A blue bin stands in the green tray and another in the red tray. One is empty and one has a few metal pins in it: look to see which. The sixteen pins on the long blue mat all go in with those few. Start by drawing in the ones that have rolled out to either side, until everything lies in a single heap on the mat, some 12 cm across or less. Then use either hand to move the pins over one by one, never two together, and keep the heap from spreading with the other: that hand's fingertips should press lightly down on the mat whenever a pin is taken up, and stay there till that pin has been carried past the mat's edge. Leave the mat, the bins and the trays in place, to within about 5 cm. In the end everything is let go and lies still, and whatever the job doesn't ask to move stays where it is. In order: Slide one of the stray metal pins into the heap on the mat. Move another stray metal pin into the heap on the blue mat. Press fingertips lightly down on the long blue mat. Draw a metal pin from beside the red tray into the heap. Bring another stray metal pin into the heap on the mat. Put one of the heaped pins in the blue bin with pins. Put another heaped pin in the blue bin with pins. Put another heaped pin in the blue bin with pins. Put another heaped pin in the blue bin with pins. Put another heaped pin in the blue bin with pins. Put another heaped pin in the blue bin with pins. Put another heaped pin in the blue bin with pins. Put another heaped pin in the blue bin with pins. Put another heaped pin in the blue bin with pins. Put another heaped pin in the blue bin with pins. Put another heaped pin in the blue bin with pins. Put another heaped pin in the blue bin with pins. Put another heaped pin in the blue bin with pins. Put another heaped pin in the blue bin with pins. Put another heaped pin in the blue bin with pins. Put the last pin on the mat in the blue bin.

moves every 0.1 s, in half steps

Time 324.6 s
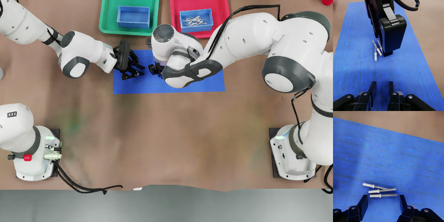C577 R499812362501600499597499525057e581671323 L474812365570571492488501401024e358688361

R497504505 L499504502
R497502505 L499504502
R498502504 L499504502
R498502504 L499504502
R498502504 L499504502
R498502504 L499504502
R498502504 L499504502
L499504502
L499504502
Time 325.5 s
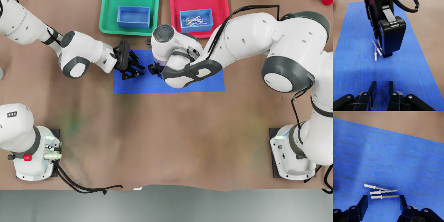C577 R499813362500600499597500525057e580672323 L474812365570571492488501401024e358688361

L499504502
L499504502
L499504502
L499504502
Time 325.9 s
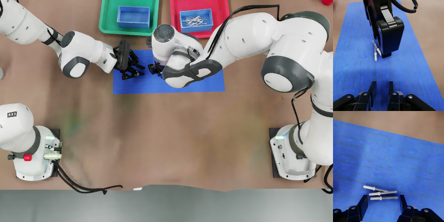C577 R499813363500600499597500525057e580672323 L474812365570571492488501401024e358688361

L499504502
L499504502
R501500498 L499504502
R501502498 L499504502
R503502499500500500460 L499504502
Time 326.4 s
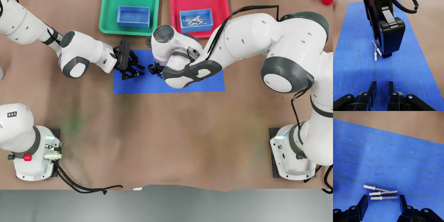C577 R499813363500600500597500525056e580672323 L474812365570571492488501401024e358688361

R503502499500500500460 L499504502
R503502499500500500460 L499504502
R503502499500500500460 L499504502
R501502498500500500460 L499504502
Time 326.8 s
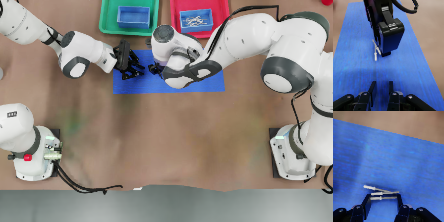C577 R499813363500600500597500525047e580672323 L474812365570571492488501401024e358688361

R501502498500500500460 L499504502
L499504502
L499504502
L499504502
L499504502
R506488497 L499504502
R510474494 L499504502
R510448494 L499504502
R510424494 L499504502
R520392509 L499504502
